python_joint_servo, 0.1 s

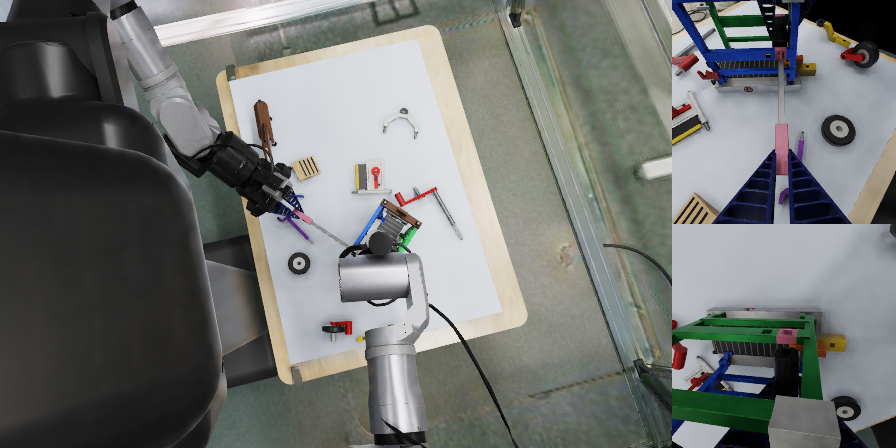R joints -60 -27 79 -90 -52 64 38, 296 8 92, 10 13 -99, -73 -66 -16, 23. L joints 2 62 -69 -108 -85 20 -23, 174 141 87, 53 -59 -61, -74 -67 0, 13. Camera 211 -50 995, 4 16 -99, 97 -24 0
right.servo_j([-1.054, -0.475, 1.381, -1.571, -0.903, 1.117, 0.670])
right.gripper.move(0.023)
left.servo_j([0.034, 1.086, -1.210, -1.885, -1.491, 0.354, -0.398])
left.gripper.move(0.013)

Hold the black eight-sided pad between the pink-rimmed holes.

right.servo_j([-1.053, -0.467, 1.391, -1.583, -0.872, 1.130, 0.701])
right.gripper.move(0.000)
left.servo_j([0.031, 1.079, -1.208, -1.886, -1.468, 0.352, -0.375])
left.gripper.move(0.000)
